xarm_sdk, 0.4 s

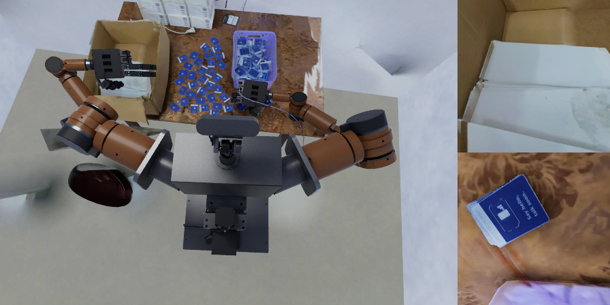R 396 -76 22, 20 -3 -98, -66 -74 -11, 70, tips -95 -68 154, -116 -141 153, -93 -161 152, -37 -90 44, -18 -109 36. L 429 515 202, 29 1 -96, 64 -75 18, 151, tips -94 46 167, -183 208 115, -159 232 111, -37 91 43, -18 109 35. Camera -292 -12 1364, 28 1 -96, 4 -100 0
right.set_servo_cartesian([395.9, -75.8, 22.3, -173.6, -9.7, -42.9])
right.set_gripper_position(397)
right.move_thumb(-94.6, -68.2, 153.6)
right.move_index(-116.5, -140.5, 153.2)
right.move_middle(-93.2, -161.2, 152.4)
right.move_ring(-36.7, -90.1, 44.0)
right.move_little(-18.5, -108.9, 36.0)
left.set_servo_cartesian([428.9, 514.9, 202.2, 169.0, -13.3, 42.9])
left.set_gripper_position(850)
left.move_thumb(-94.2, 46.2, 167.0)
left.move_index(-183.1, 207.6, 115.4)
left.move_middle(-159.4, 231.6, 111.3)
left.move_ring(-36.7, 90.5, 43.0)
left.move_little(-18.4, 109.3, 35.1)

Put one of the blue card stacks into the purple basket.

right.set_servo_cartesian([396.0, -75.9, 17.6, -173.5, -9.6, -42.9])
right.set_gripper_position(396)
right.move_thumb(-93.8, -69.7, 152.4)
right.move_index(-116.7, -140.7, 153.0)
right.move_ring(-37.1, -90.4, 43.4)
right.move_little(-18.7, -109.0, 35.6)
left.move_index(-183.0, 207.5, 115.5)
left.move_middle(-159.2, 231.4, 111.4)
left.move_little(-18.7, 109.4, 34.6)
